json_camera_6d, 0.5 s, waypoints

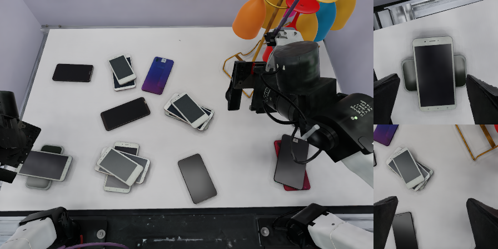R 145 -74 541, -22 -46 86, 98 -7 21, 90. L -442 80 616, -65 18 74, 23 -88 41, 89. Camera 704, 1 -42 -91
{"right": {"position": [0.145, -0.074, 0.541], "rotation": [0.031, -0.887, -0.460, 0.976, -0.073, 0.207], "gripper": 0.090}, "left": {"position": [-0.442, 0.080, 0.616], "rotation": [-0.728, -0.435, -0.530, 0.229, -0.883, 0.410], "gripper": 0.089}}

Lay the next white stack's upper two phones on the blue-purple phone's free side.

{"right": {"position": [0.068, -0.032, 0.569], "rotation": [-0.194, -0.911, -0.365, 0.915, -0.302, 0.266], "gripper": 0.090}, "left": {"position": [-0.431, 0.067, 0.597], "rotation": [-0.750, -0.587, -0.305, 0.470, -0.798, 0.378], "gripper": 0.090}}
